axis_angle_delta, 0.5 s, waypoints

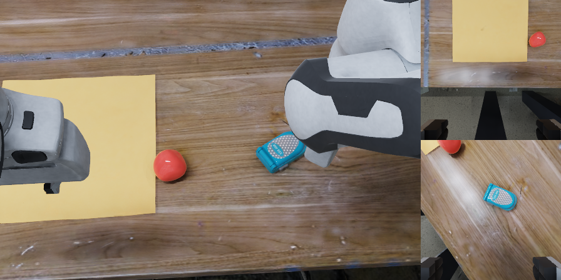R 441 -187 203, -1 1 -100, 82 -57 -2, 78. L 325 248 302, -2 0 -100, -1 -100 0, 78. Camera 28 31 906, 50 -3 -87, -7 -100 0

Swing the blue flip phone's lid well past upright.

right position: 5.9 2.3 -7.5; rotation: 0.01 -0.02 1.00 37.9
